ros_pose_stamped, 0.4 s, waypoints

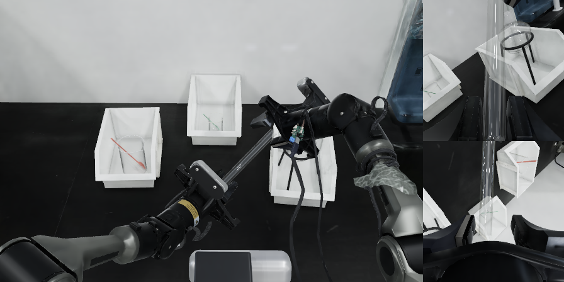R 497 -104 259, 51 57 -65, 14 69 71, 44. L 431 -18 181, 80 -57 -20, -60 -71 -37, 18. Camera -193 -2 843, 75 1 -66, 2 -100 0
right_pose: {position: {x: 0.4972, y: -0.1035, z: 0.2587}, orientation: {x: 0.165, y: 0.892, z: 0.358, w: 0.220}}
right_gripper: {position: 0.0437}
left_pose: {position: {x: 0.4310, y: -0.0178, z: 0.1807}, orientation: {x: 0.679, y: -0.372, z: 0.629, w: 0.074}}
left_gripper: {position: 0.0176}

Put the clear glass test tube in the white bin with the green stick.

right_pose: {position: {x: 0.4860, y: -0.0987, z: 0.2573}, orientation: {x: 0.167, y: 0.894, z: 0.371, w: 0.189}}
right_gripper: {position: 0.0440}
left_gripper: {position: 0.0099}
